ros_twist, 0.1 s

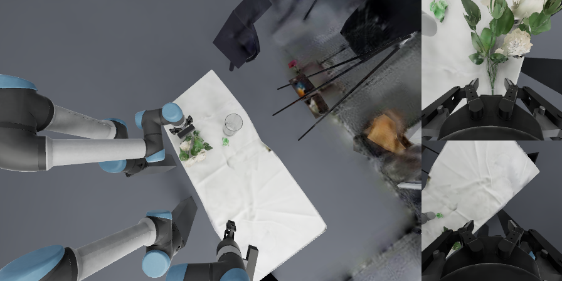R 331 -260 342, 1 -2 -100, -69 -73 1, 85. L 367 274 103, 0 0 -100, -99 -15 0, 64. Camera 409 8 1012, 7 14 -99, 88 -47 0

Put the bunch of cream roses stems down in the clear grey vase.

right_twist: {linear: {x: 0.000, y: 0.000, z: 0.000}, angular: {x: 0.00, y: 0.00, z: 0.00}}
right_gripper: {position: 0.085}
left_twist: {linear: {x: 0.001, y: -0.005, z: -0.102}, angular: {x: 0.00, y: 0.00, z: 0.00}}
left_gripper: {position: 0.063}
